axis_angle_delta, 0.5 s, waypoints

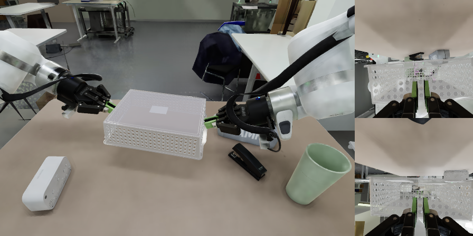R 439 -89 136, 17 87 -47, -98 20 0, 9. L 495 207 139, -16 -87 -47, 98 -18 1, 10. Camera 20 10 484, 78 -1 -62, 0 -100 2

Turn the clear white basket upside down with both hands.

right position: 0.9 0.5 -5.1; rotation: -0.93 0.24 -0.29 19.9; gripper: 1.0
left position: 3.7 -1.5 -5.3; rotation: 0.93 -0.21 -0.31 19.8; gripper: 1.0
